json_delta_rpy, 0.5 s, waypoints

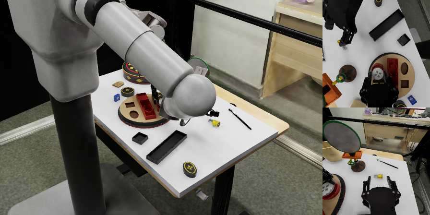R 415 -222 85, 83 19 -52, 24 -97 2, 60. L 348 -41 68, -12 -32 -94, -93 37 0, 44. Camera -359 -932 783, 51 66 -55, 79 -61 0

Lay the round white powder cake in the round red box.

{"right": {"position": {"x": -0.1, "y": 0.0, "z": 0.0}, "rotation": {"roll": 0.3, "pitch": -0.4, "yaw": 0.1}, "grip": 0.87}, "left": {"position": {"x": -0.9, "y": -4.4, "z": -4.0}, "rotation": {"roll": 0.1, "pitch": 0.2, "yaw": 0.2}, "grip": 0.00}}
